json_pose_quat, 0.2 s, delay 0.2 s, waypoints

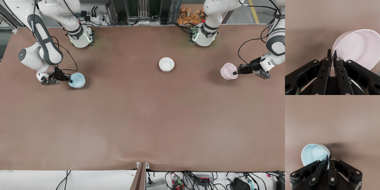R 401 -540 66, 0 24 -97, -2 -97 -24, 5. L 373 662 117, -3 -49 -87, -5 -87 49, 5. Camera 855 32 1036, -33 -3 -94, 0 100 -3
{"right": {"position": [0.401, -0.540, 0.066], "rotation": [0.123, -0.992, 0.009, 0.001], "gripper": 0.005}, "left": {"position": [0.373, 0.662, 0.117], "rotation": [0.252, 0.967, -0.030, -0.007], "gripper": 0.005}}

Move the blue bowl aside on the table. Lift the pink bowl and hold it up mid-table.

{"right": {"position": [0.422, -0.520, 0.040], "rotation": [0.115, -0.993, 0.013, -0.002]}, "left": {"position": [0.378, 0.582, 0.126], "rotation": [0.300, 0.954, -0.012, -0.006], "gripper": 0.000}}
